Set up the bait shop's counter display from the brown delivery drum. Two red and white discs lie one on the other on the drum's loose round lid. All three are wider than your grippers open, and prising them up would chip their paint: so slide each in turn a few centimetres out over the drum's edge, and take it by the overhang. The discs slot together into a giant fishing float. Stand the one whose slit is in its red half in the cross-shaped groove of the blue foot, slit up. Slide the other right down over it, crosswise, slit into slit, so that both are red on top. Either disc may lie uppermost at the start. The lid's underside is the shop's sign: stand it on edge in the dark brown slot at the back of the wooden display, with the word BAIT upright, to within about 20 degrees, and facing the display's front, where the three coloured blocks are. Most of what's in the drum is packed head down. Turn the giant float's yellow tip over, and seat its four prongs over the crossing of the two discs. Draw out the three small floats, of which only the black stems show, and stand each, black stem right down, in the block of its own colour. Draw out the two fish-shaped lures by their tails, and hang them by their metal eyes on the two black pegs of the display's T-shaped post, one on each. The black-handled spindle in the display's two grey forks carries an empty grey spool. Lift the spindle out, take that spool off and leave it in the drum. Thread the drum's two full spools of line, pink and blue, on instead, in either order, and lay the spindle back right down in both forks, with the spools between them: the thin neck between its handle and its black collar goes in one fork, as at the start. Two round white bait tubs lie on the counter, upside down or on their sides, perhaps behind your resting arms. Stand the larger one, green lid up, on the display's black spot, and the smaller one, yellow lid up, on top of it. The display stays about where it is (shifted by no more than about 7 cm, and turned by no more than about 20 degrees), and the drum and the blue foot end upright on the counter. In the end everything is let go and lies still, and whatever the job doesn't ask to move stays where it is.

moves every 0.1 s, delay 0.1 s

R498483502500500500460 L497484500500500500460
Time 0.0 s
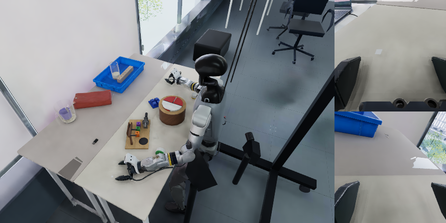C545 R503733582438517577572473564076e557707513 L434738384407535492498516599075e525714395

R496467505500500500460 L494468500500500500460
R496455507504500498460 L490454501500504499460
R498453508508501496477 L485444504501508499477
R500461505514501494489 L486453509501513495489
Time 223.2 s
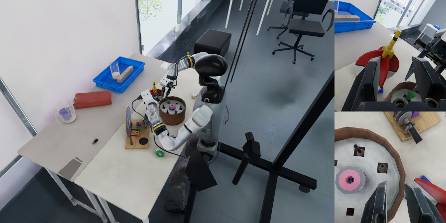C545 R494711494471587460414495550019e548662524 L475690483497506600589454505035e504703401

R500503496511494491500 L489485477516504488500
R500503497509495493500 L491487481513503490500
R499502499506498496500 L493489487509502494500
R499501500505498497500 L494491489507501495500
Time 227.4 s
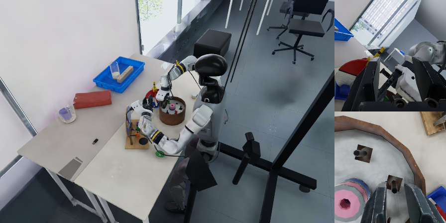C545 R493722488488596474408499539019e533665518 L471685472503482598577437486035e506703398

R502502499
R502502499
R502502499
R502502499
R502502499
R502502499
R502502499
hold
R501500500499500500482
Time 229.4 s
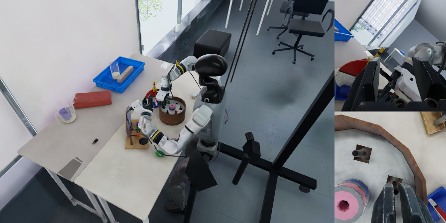C545 R493721488488596475408499539006e534663518 L471685472503482598577437486035e506703398

R500465500
R500459500
R500468499
R499468499499501504495
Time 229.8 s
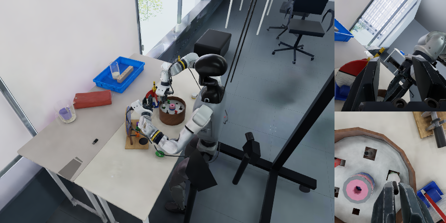C545 R493710487488596475408499538006e535658517 L471685472503482598577437486035e506703398

R497464499499500508495
R496467499500500509495
R495470498500498513495
R494470498501497517495
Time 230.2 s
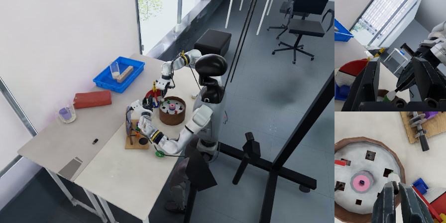C545 R492700487480595475408490538006e539654518 L471685472503482598577437486035e506703398

R493468500501495522495
R493470498502493523495
R494474500503492523495
R493476500504491524495
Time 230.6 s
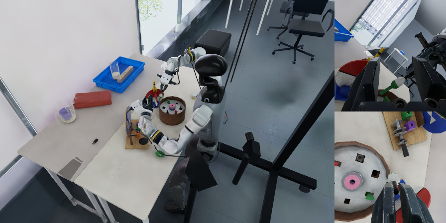C545 R490691487459587474411467532006e545652520 L471685472503482598577437486035e506703398

R493479502504490524495
R493483502504489523495
R494486502505489522495
R494487502505488522495
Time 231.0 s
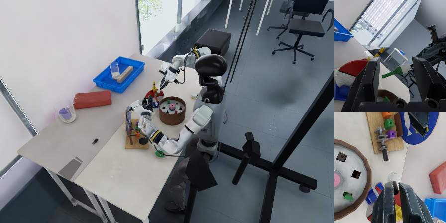C545 R488685488439573471421441518006e553654523 L471685472503482598577437486035e506703398

R495489503505488522495
R496491504505488522495
R497493504505488522495
R497494503506487522495
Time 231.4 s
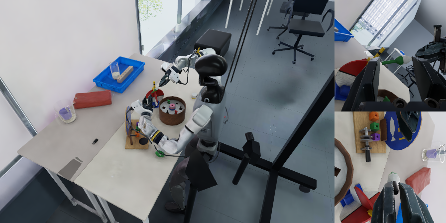C545 R487682490427560466435425507006e560656525 L471685472503482598577437486035e506703398

R497496503506487521495
R498497504506487521495
R498499506506489521495 L505500508503503494500
R499500506506489521495 L511500516506506487500
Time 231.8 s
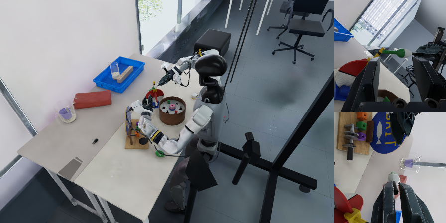C545 R485680491419541457458409492006e565659525 L472684473504479598574435483035e506704400

R499501505506488520495 L515502522507509482500
R499502506506489520495 L515503523507509481500
R500502505504493513495 L510503515504506487500
R500502505504494511495 L510503514504506489500
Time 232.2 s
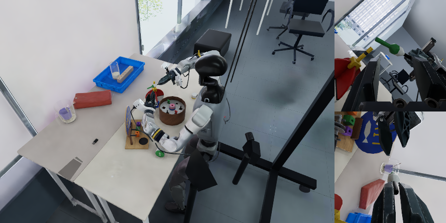C545 R485680492418527449478404484006e566660525 L476684479507470595561425473035e506707404

R500501505503494511495 L509503513504506489500
R500503505503494511495 L511503515504506488500
R500503503502496508495 L508502510502504492500e506508514
R500503504503495511495 L506502506501503496500e505507511
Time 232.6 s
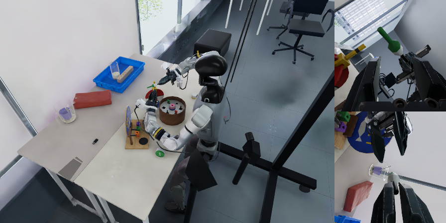C545 R485680492419519444492403479006e566661526 L478684483508465593550421466035e507709408

R500504505505493515495 L503503502
R500505506507491518495 L501506501
R500504506507491520495 L502505502
R500504507507491520495 L502505502
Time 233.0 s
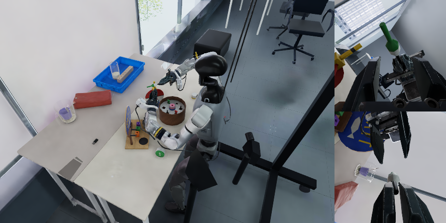C545 R485681493424504435517405474006e563664526 L478684483508464593550421465035e508710410

R500504507508491520495 L502504502
R500504507509492520495 L503503502
R500504507509492521495e493516502 L503503502
R500502505506495514495e497513501 L503503502
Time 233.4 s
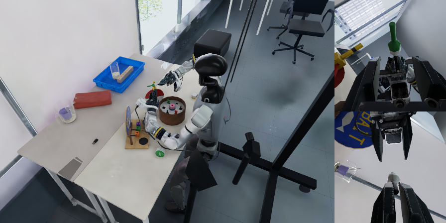C545 R486683494431494428540414469006e561667527 L478684483508464593550420465035e508710410

R500497504503498508495 L503503502e503504505
R499492503501500504495 L503503502e504504505
R500497502 L503504502
R500498502 L502505502
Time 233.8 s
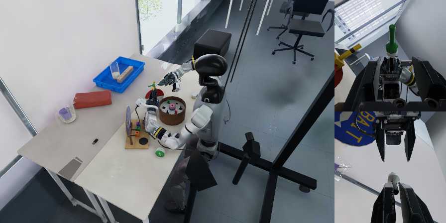C545 R486682494432492427544416468006e560669527 L478684483508464593550421465035e509710411

L503505502
L503505502
L503504502
L503504502
L503504502
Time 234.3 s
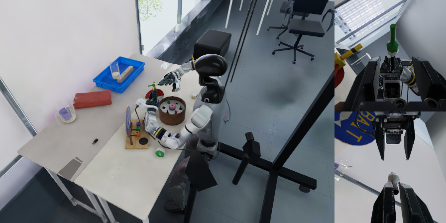C545 R486682494432492427545416468006e560669527 L478684483508464593550421465035e509710411

L503504502
L503504502
L503504502
L503503502
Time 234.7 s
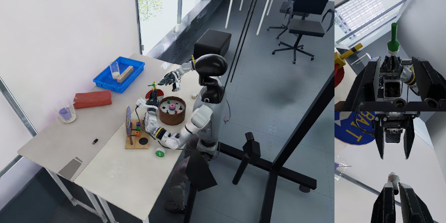C545 R486682495432492427545416468006e560669527 L478684483508464593549420465035e509711411

L502502502
L501501501
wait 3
L500498505501501498500
L499496510502502496500
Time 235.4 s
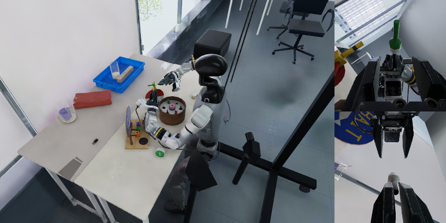C545 R486682495432492427545416468006e560669527 L479685484508465593549420465035e509711412

L499493514502501497500
L500492514
L500493509
L500494509
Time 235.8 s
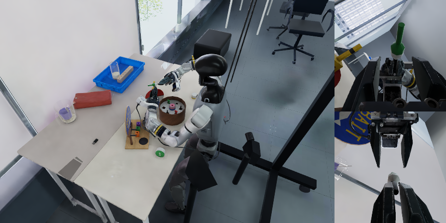C545 R486682495432492427545416468006e560669527 L478683488508464593546419464035e508710415

L500494509
L501493510
L501495507
L501495506
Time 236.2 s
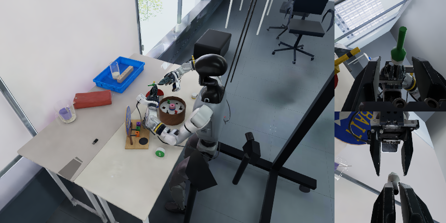C545 R486682495432492427545416468006e560669527 L478682491508463593546419464035e507710417

L500494507
L501494508
L501494509e500499511
L501496506e501500509
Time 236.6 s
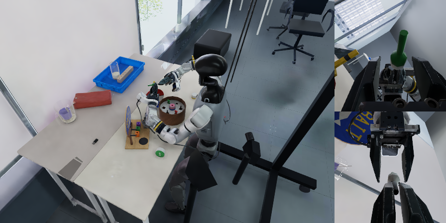C545 R486682495432492427545416468006e560669527 L479681493508463593546419464035e507710419

L499497503
hold
L500498501
L501498501
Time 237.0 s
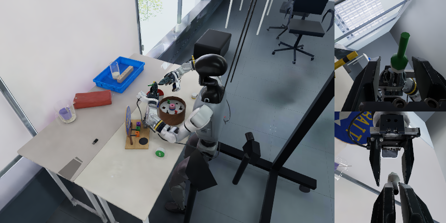C545 R486682495432492427545416468006e560669527 L478681494508463593546419464035e507710420

L501498501
L501498501
L501498501
L501498501501501500464
L501497501501501500464
L501497501501501500479
L501498501500500500483
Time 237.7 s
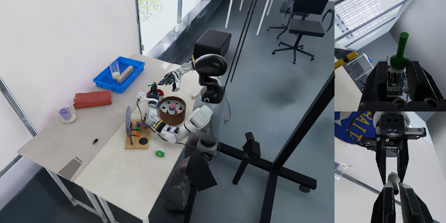C545 R486682495432492427544416468006e560669527 L478681494508463592546419463018e507710420

L501498501500500500483
L501498501500500500483
L501498501
L501498501
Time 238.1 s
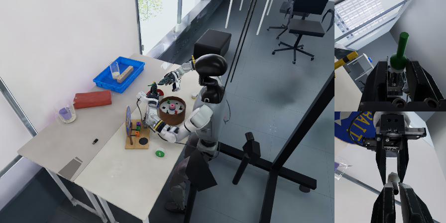C545 R486682495432492427544416468006e560669527 L478681494508463593546419464017e507710420

L501498501
L501498501
L501498500
L501498500
L501498500
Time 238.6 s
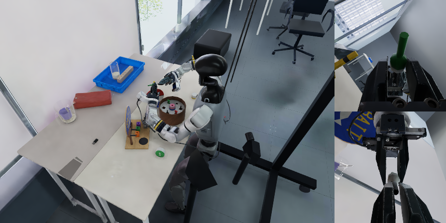C545 R486682495432492427544416468006e560669527 L478681494508463593546419464017e507710420

L501498500
R500500499500500500514 L501498500
R500500500500500500513 L501498500
R500500500500500500510 L501498500
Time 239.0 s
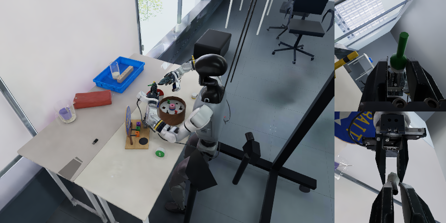C545 R486682495432491427545416468017e561669527 L478681494507464593546418464017e507710420

L501498500
L501498500
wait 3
R504501504
R508502508
R514502514
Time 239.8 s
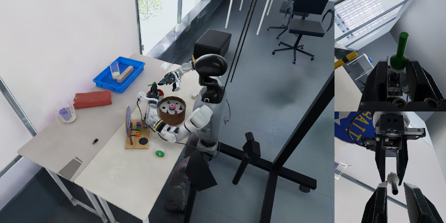C545 R487681496432491427545416469018e562668527 L478680494508463593546419464017e507710420

R518503518
R518505519499501496500 L500507498493497500490
R518506517498501493500 L500514497486494500490
R512506510495502489500 L499518496481492500490
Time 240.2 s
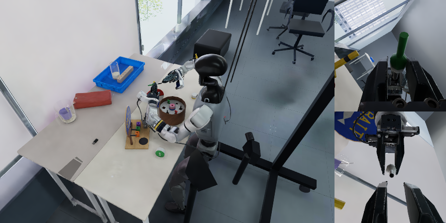C545 R493682502431492428543415469018e565666527 L479682494505470595547416471017e508710420

R506506505493504486500 L497517496479491501490
R502505502491505484500 L496516495479490502490
R502504500491505484500 L496516495479490503490e504503501
R502504499490504484500 L495515495479490504490e503502505
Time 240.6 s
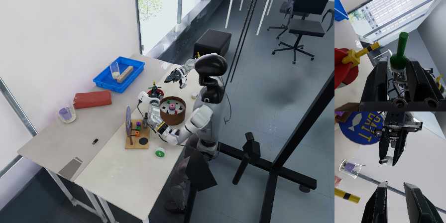C545 R494684504427499432526407473018e568665526 L478688493495495600551414498017e509711418

R502504499490504483500 L493515495479490505490
R501504500490504483500 L492514495479490506490
R502504500491505484500 L492511495480490507490
R502504501491505484500 L492511495480490508490
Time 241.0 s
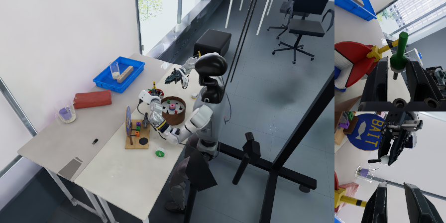C545 R494686504425507435507402483018e568664526 L475693492484518597556421524017e509711420

R502503501491505484500 L492510495480490508490e496496509
R501503499490504484500 L491510495480489508490e496496511
R501504501490505484500 L490510493480489509490
R501504501490505484500 L489510491480489510490
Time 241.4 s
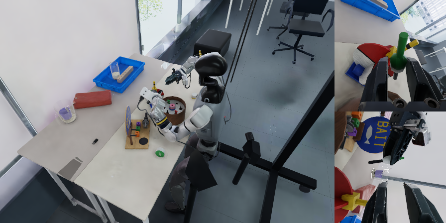C545 R494688504423516438485401493018e569663525 L472695490468539586560437550017e506708422

R502503501490505484500 L490509492481490510490
R502503501491506484500 L489509490481489510490
R502503501491506484500 L488509489481489511490
R501503500490505484500 L486509486481488512490e498496507
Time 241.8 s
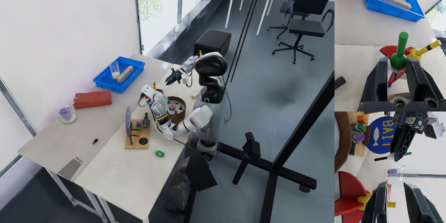C545 R495690505423524441469405502018e570662525 L470697487456550575560455566017e504706424

R501503499490505484500 L484509484482488513490e498497506
R501503500490505484500 L482509480482487513490
R501503500490505484500 L481509477482487514490
R501504500490505484500 L480512471483488515490
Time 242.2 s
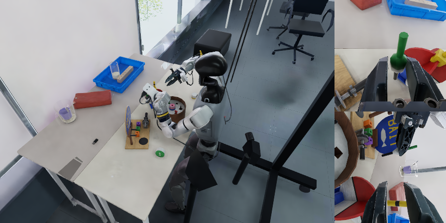C545 R495692504425533442452413513018e570662525 L465699482440555558556479580017e504706423

R501504500490506484500 L479514465484488515490
R502503500491505485500 L479517460487490513490
R502502500492504487500 L482517461491493510490
R501502500493504489500 L482517460493494509490
